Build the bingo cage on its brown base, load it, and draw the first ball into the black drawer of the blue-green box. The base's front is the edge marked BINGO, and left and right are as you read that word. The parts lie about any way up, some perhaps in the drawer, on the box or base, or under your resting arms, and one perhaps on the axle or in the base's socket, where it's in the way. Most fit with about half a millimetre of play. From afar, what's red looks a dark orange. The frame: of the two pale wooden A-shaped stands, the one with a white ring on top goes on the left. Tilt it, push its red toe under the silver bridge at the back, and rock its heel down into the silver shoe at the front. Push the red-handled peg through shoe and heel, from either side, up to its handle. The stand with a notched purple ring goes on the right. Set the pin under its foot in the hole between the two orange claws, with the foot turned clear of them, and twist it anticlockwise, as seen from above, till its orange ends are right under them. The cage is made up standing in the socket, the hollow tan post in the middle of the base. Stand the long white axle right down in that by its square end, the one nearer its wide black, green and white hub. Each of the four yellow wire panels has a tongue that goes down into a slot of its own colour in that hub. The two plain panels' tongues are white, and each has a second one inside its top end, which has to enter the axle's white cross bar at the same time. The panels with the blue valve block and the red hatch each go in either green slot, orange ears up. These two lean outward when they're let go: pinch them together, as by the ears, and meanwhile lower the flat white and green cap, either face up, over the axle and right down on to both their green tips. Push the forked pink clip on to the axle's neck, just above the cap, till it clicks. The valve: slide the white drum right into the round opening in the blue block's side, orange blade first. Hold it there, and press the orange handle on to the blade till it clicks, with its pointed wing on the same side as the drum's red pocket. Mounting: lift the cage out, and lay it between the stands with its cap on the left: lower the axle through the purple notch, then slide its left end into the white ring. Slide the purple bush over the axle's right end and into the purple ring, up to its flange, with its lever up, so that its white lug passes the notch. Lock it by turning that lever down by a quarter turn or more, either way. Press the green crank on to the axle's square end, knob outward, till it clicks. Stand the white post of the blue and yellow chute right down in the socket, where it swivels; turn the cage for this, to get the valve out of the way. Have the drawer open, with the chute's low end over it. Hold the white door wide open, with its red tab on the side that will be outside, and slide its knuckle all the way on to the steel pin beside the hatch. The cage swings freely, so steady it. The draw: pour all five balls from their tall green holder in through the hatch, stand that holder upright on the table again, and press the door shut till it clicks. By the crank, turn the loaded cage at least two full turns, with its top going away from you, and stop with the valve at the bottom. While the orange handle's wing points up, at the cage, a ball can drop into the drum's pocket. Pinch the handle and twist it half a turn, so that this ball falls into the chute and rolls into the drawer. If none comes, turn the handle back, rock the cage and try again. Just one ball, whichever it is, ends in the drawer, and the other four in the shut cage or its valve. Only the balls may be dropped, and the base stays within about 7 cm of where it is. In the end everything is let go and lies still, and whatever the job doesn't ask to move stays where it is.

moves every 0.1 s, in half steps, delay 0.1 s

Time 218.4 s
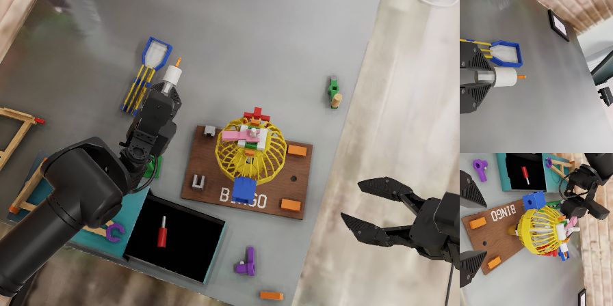C571 R554709303430557543553500585061e645645205 L465731369507550586587539470018e403689250

L486428459531506515490e467498447
L495454472519504507490e480496468
L502482486508502502490e493498488
L501496496
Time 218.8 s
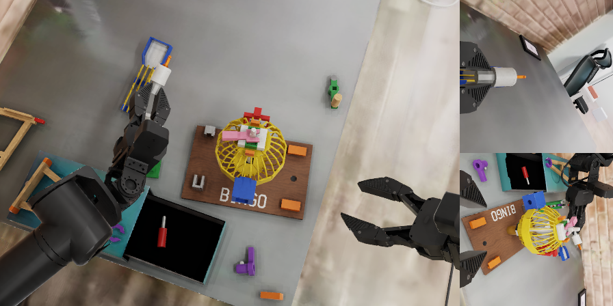C571 R554709303430557543553500585061e645645205 L463719362506533594582552476018e397689241

hold
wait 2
L498498501e500500500
L488488507507498504490e497498497
L475474514515498506490e494496492
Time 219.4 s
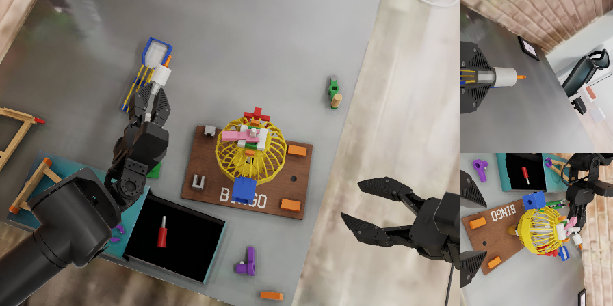C571 R554709303430557543553500585061e645645205 L462717362506531595582553477018e396689240

L469466516521500508490e489492487
L465458515526500511490e486490484
L464450511529502516490e484488481
L472446503532506519490e481486478
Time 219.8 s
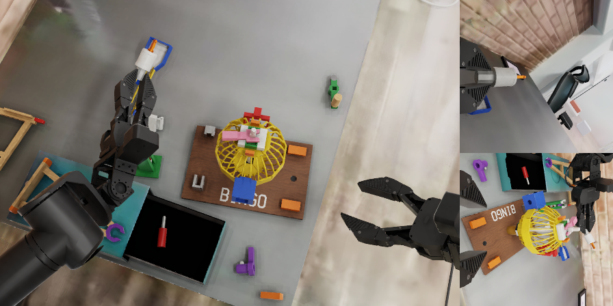C571 R554709303430557543553500585061e645645205 L456708366504514599577562488018e394687238

L481444495535512522490e480482476
L495446482536516527490e480480476
L509460467533522532490e480478476
L527472454530528533490e480476476
